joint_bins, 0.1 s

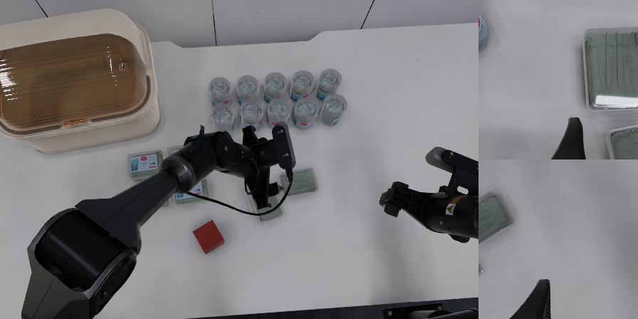R joints 5 58 -38 -1 55 31, 204 -289 189, 28 6 -96, -40 -90 -18, 97. L joints -40 122 -81 -41 34 77, 322 -66 97, 7 -54 -84, -100 -9 -2, 66. Camera 85 28 845, 34 -3 -94, -9 -100 0

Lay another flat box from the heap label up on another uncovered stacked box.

128 128 128 128 128 128 247 126 131 125 127 128 127 168
